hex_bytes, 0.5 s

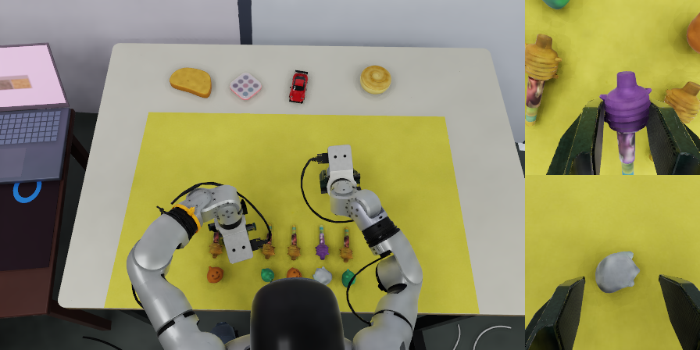R 180 912 440, 7 69 72, 99 -14 3, 55. L -57 926 269, 9 97 -21, -96 3 -28, 26. Camera 972, 0 90 43, 100 0 0

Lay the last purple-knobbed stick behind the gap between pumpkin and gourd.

8008008008008008005028547B28AA716802B88FF7
